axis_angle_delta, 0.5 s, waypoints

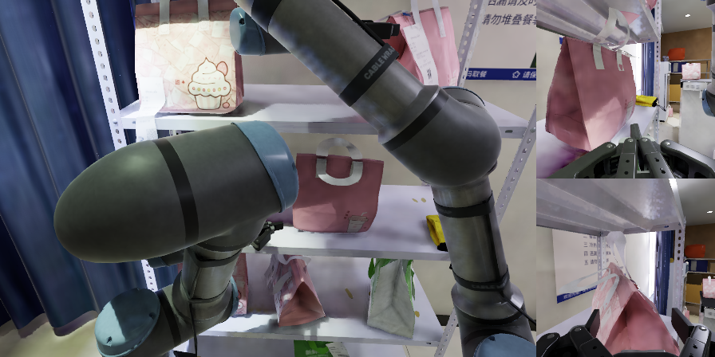R 401 -110 939, 56 -83 0, -83 -56 0, 88. L 316 89 474, 47 -88 0, -88 -47 0, 0. Camera -349 10 966, 87 14 -47, 16 -99 0

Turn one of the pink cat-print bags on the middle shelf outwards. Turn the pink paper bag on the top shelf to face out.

right position: -2.5 3.6 0.5; rotation: 0.01 0.00 1.00 8.1; gripper: 8.8
left position: 2.7 -3.4 -1.1; rotation: 0.00 0.00 1.00 8.2; gripper: 0.0
